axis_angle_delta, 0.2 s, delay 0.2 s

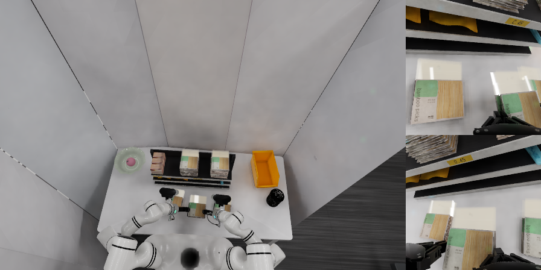R 280 -56 80, 34 37 -86, 7 -93 -37, 0. L 288 58 81, 29 -42 -86, -20 -91 38, 0. Camera -99 -35 1416, 56 2 -83, 5 -100 1

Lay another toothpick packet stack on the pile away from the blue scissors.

right position: 1.2 1.8 7.9; rotation: 0.93 -0.02 0.36 1.6
left position: 1.0 -0.1 7.8; rotation: -0.94 0.23 0.25 1.3
